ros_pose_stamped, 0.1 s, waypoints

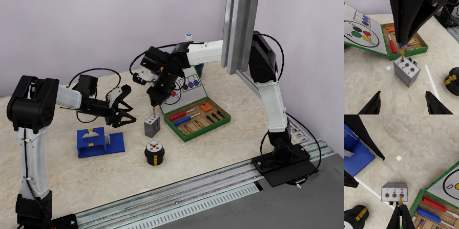R 305 -49 133, 33 26 -91, 63 -78 0, 6. L 315 38 100, -9 -89 -45, -100 9 1, 59. Camera -643 245 909, 72 -27 -64, -36 -93 -1
right_pose: {position: {x: 0.3048, y: -0.0487, z: 0.1327}, orientation: {x: -0.920, y: -0.327, z: -0.203, w: 0.069}}
right_gripper: {position: 0.0059}
left_pose: {position: {x: 0.3153, y: 0.0380, z: 0.0996}, orientation: {x: 0.575, y: -0.628, z: 0.350, w: 0.390}}
left_gripper: {position: 0.0595}

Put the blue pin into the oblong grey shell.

right_pose: {position: {x: 0.3059, y: -0.0513, z: 0.0987}, orientation: {x: -0.924, y: -0.326, z: -0.189, w: 0.061}}
right_gripper: {position: 0.0000}
left_pose: {position: {x: 0.3147, y: 0.0380, z: 0.0998}, orientation: {x: 0.573, y: -0.630, z: 0.350, w: 0.389}}
left_gripper: {position: 0.0597}
